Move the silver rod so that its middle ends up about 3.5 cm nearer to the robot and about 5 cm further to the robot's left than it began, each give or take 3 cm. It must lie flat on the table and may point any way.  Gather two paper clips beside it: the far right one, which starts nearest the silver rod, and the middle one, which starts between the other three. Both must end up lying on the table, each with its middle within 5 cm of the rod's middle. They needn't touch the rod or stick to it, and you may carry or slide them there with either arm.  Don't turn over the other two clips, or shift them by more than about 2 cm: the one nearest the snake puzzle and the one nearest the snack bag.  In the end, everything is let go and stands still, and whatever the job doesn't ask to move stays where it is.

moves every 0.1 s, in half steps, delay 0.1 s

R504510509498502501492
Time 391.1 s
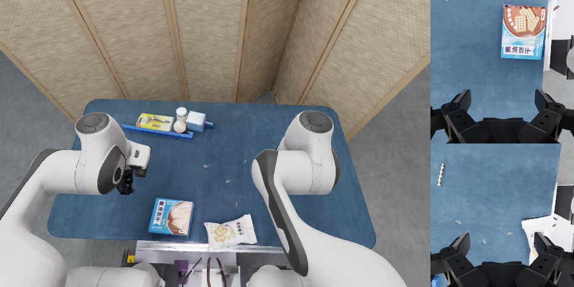C561 R556686323500600501499501400085e554602205 L433689323497600498493497400085e429602206

R510522517497502500492
R520548542497506500485
R529562558499510498491
R539582575500512500485
R543592585500512500492
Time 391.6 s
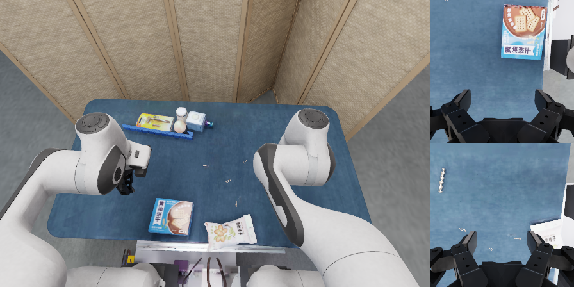C561 R561696332500600500493500400067e554598218 L433689323497600498493497400085e429602206

R545598591500512500485
R545598591499510498492
R544594589500512500486
R543594588500512500492
R544596589500512500485
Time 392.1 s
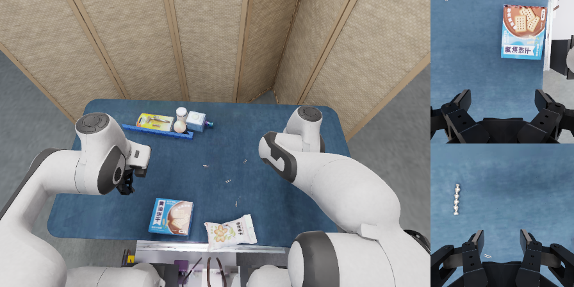C561 R572722354500600500482500402046e558597254 L433689323497600498493497400085e429602206

R542598590500512500491
R539590585500512500494
R537584579500512500500
R531566564500510500500
R525556553498510501500
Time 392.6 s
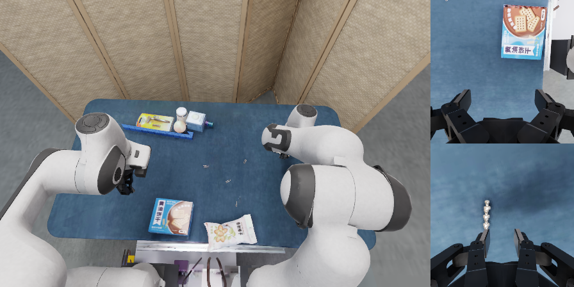C561 R582746375500600500471500404034e562609285 L433689323497600498493497400085e429602206

R516536533498508501500
R509522523
R504508509
R502502503
hold
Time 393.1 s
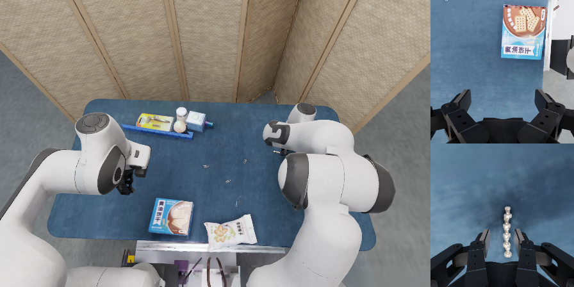C561 R586753381500600500467500405034e564616294 L433689323497600498493497400085e429602206

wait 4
R496506498
R492510496
R488512494
R492508496
R495508496502498499500
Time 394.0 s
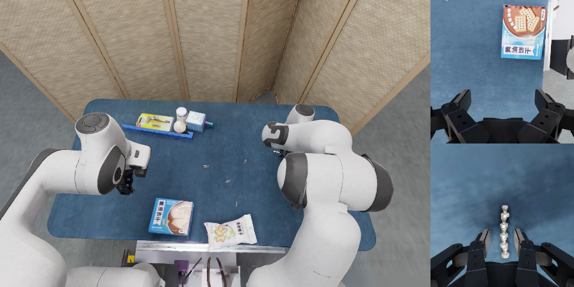C561 R584755380500600499468499405034e564616294 L433689323497600498493497400085e429602206

R498510497
R495514496
R497510500
R498506501
R500506500
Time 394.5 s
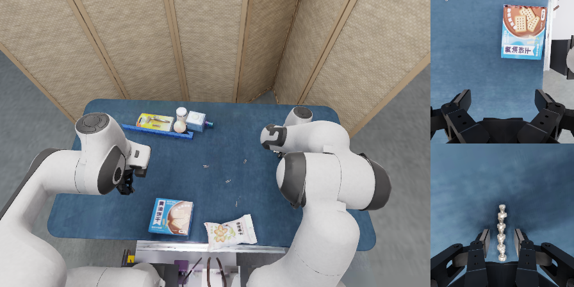C561 R583757380500600500469500405034e564617295 L433689323497600498493497400085e429602206

R500508500
R500500500
hold
hold
hold
R500498500500500500466
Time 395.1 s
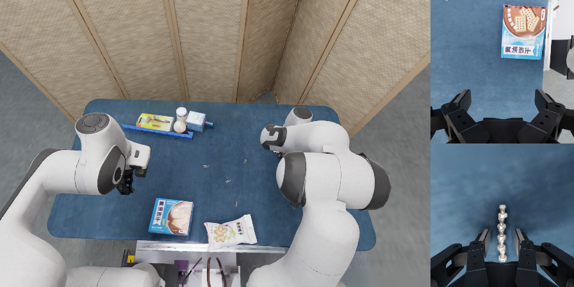C561 R584757380500600500469500405034e564617295 L433689323497600498493497400085e429602206

R500496500500500500466
R499490498500500500469
R499482498500500500479
R499472498500500500488
R500466497500500500489
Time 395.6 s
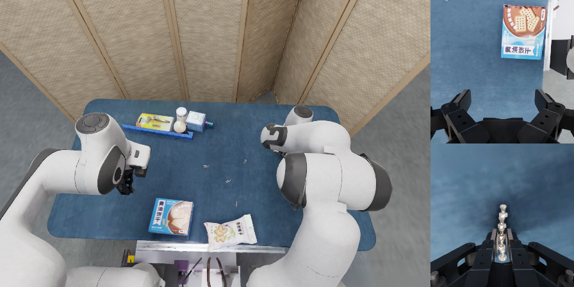C561 R583755380500600500468500405011e564616294 L433689323497600498493497400085e429602206

R499480496500500500489
R500494497
R500504497
hold
hold
